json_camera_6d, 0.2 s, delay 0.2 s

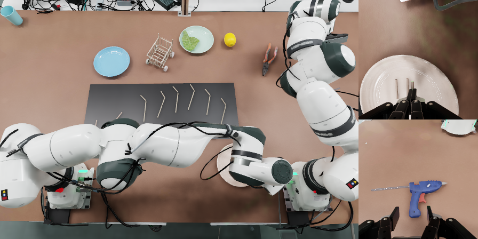R 697 -254 1086, 14 88 45, -98 19 -7, 54. L 299 224 960, 1 21 98, -13 97 -21, 3. Camera 1017, 0 -36 -93
{"right": {"position": [0.697, -0.254, 1.086], "rotation": [0.154, 0.429, -0.890, -0.978, 0.195, -0.075], "gripper": 0.054}, "left": {"position": [0.299, 0.224, 0.960], "rotation": [0.991, 0.129, -0.041, -0.135, 0.969, -0.206], "gripper": 0.003}}

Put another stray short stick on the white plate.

{"right": {"position": [0.697, -0.254, 1.086], "rotation": [0.154, 0.430, -0.890, -0.978, 0.195, -0.075], "gripper": 0.054}, "left": {"position": [0.299, 0.230, 0.975], "rotation": [0.991, 0.126, -0.045, -0.133, 0.970, -0.205], "gripper": 0.000}}
